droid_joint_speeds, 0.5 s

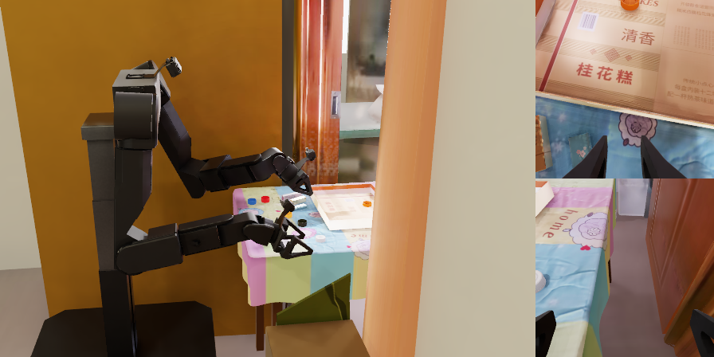R joints 5 5 0 -104 -4 0 32, 443 -220 52, 93 2 -38, 3 -100 1, 99. L joints 25 -2 -35 89 -3 45 -74, 514 101 81, 66 13 -74, 20 -98 1, 25. Camera 150 -1693 791, 12 93 -34, 99 -13 0

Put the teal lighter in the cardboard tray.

[0.00, 0.00, 0.00, 0.00, 0.00, 0.00, 0.00, 0.01, -0.11, 0.03, 0.01, 0.00, -0.28, 0.27, -0.08, 0.47]
